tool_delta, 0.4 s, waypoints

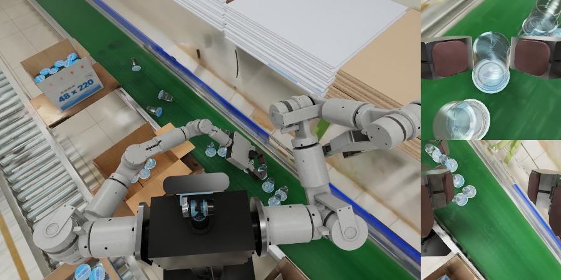R 452 874 489, -1 95 30, 100 0 4, 101. L 272 1239 605, 69 71 -13, -19 0 -98, 9. Camera 1313, -1 84 54, 100 2 0

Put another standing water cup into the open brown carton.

R500500500500500500500 L504505485498501500491
